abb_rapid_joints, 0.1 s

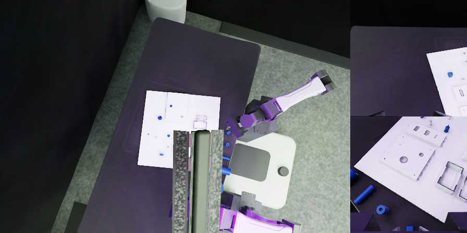R joints 41 42 25 -28 0 0, 164 -108 63, 54 46 -71, 65 -76 0, 29. L joints 0 72 71 -41 1 1, 334 245 212, 74 -2 -68, -3 -100 0, 73. Camera 382 144 1338, 5 -20 -98, -97 -25 1
T_ROB_R: MoveAbsJ [40.8,41.8,25.1,-28.1,0.1,0.2], vmax, fine, tool0;
T_ROB_R: g_MoveTo 28.6;
T_ROB_L: MoveAbsJ [-0.4,72.2,70.8,-41.4,0.6,0.9], vmax, fine, tool0;
T_ROB_L: g_MoveTo 73.4;

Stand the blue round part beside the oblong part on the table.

T_ROB_R: MoveAbsJ [33.1,52.7,37.0,-29.0,-0.5,-0.3], vmax, fine, tool0;
T_ROB_R: g_MoveTo 37.2;
